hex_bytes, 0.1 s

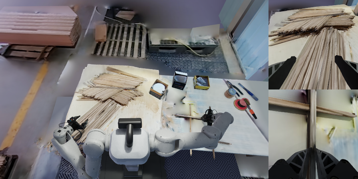R 597 1330 492, -25 91 34, 16 -31 94, 11. L -431 1204 450, 33 58 74, 92 -2 -39, 82. Camera 1361, -1 86 51, 100 1 0

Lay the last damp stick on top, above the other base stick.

800800800800800800639800800800800800800000
